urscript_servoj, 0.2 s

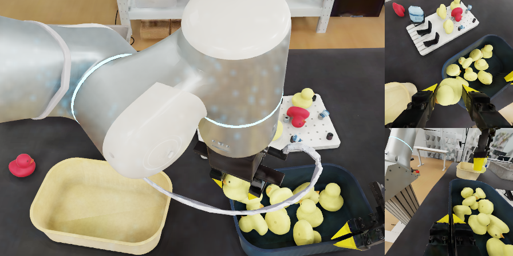R joints -11 -16 15 138 3 62 -97, 405 -209 54, -3 77 -64, 99 12 10, 5. L joints -38 -50 16 102 39 44 -26, 472 -37 118, 17 -9 -98, -47 -88 0, 46. Camera 101 35 683, 67 0 -75, -1 -100 -1
servoj([-0.2004, -0.2820, 0.2690, 2.4022, 0.0600, 1.0817, -1.6911]) # right
rq_move(241) # right
servoj([-0.6567, -0.8760, 0.2868, 1.7831, 0.6724, 0.7717, -0.4495]) # left
rq_move(118) # left

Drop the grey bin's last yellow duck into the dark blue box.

rq_move(255) # right
servoj([-0.6937, -0.9542, 0.2652, 1.8052, 0.6744, 0.8074, -0.5178]) # left
rq_move(255) # left
